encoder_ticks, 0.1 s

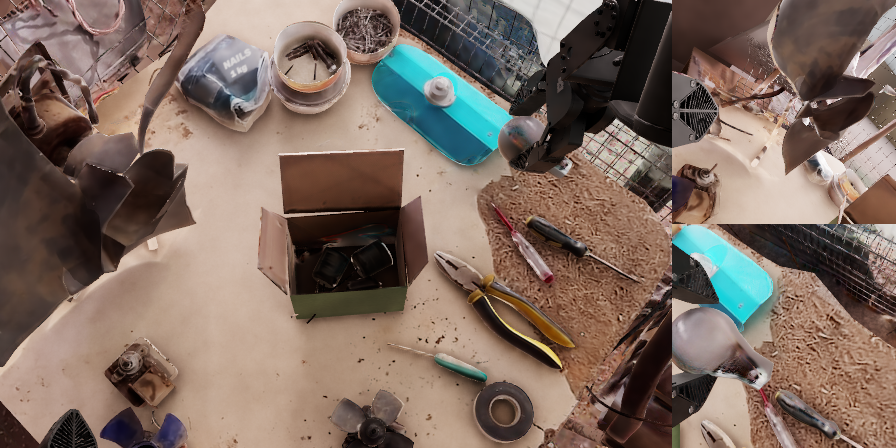R joints -100 -50 111 -99 135 -48 -38, 507 -228 121, 15 18 -97, -97 22 -11, 61. L joints 79 34 10 -147 -18 9 27, 259 298 167, 96 5 -26, -15 -71 -69, 0. Camera 168 54 831, 36 -6 -93, -16 -99 0
914,1482,3314,926,3585,1502,1617,61,2943,2434,2164,372,1841,2156,2357,0

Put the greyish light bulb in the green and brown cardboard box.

853,1499,3330,867,3633,1521,1553,45,2943,2434,2164,372,1841,2156,2357,0
